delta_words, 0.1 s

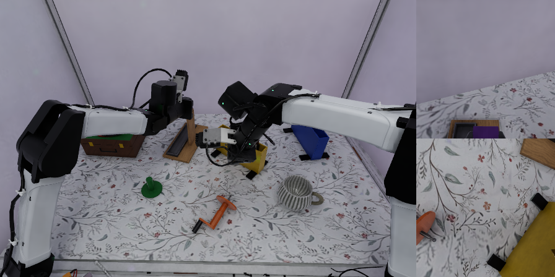R 57 479 477, -27 92 29, 3 -30 95, 40. L -82 449 727, 33 29 90, 94 -1 -34, 17. Camera 654, -1 65 76, 100 2 0

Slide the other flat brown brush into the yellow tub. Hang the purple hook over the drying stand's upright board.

R left 22 down 14 near 55 tipaway 5 ccw 21 tipright 16 open 6 L right 3 down 25 tipnear 2 tipleft 1 close 17
